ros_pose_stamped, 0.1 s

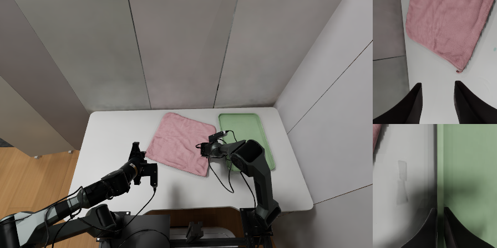R 334 -225 24, 29 -57 -77, 3 -80 60, 6. L 220 170 240, 68 -17 -72, -72 2 -69, 34. Camera -105 23 981, 55 -4 -84, -3 -100 2
right_pose: {position: {x: 0.3339, y: -0.2250, z: 0.0238}, orientation: {x: 0.938, y: 0.062, z: 0.134, w: 0.313}}
right_gripper: {position: 0.0057}
left_pose: {position: {x: 0.2204, y: 0.1704, z: 0.2403}, orientation: {x: -0.625, y: 0.683, z: -0.315, w: 0.207}}
left_gripper: {position: 0.0337}

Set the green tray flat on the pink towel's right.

right_pose: {position: {x: 0.3230, y: -0.2278, z: 0.0096}, orientation: {x: 0.945, y: 0.052, z: 0.118, w: 0.301}}
right_gripper: {position: 0.0000}
left_pose: {position: {x: 0.2203, y: 0.1701, z: 0.2404}, orientation: {x: -0.625, y: 0.684, z: -0.315, w: 0.207}}
